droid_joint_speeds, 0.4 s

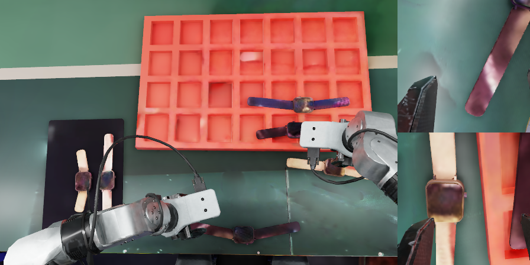R joints -73 -62 75 5 18 41 64, 305 -196 81, 3 7 -100, 99 -15 2, 49. L joints -61 75 -58 -44 -78 65 -8, 174 81 80, 3 -42 -90, -96 -27 9, 50. Camera 158 9 845, 24 9 -97, 0 -100 -9

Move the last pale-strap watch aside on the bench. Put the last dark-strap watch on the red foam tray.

[0.05, -0.06, -0.01, -0.10, 0.03, 0.04, -0.03, 0.40, -0.01, -0.23, -0.04, -0.08, -0.02, 0.01, 0.17, 0.39]
